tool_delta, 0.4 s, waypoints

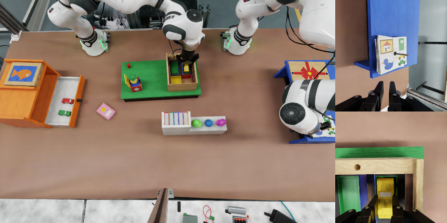R 103 895 607, 0 100 0, 100 0 6, 26. L 650 755 164, 74 67 0, 67 -74 1, 14. Camera 1049, -1 95 32, 100 1 0

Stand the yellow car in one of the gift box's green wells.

R499502501499499500474 L500500500499500500501
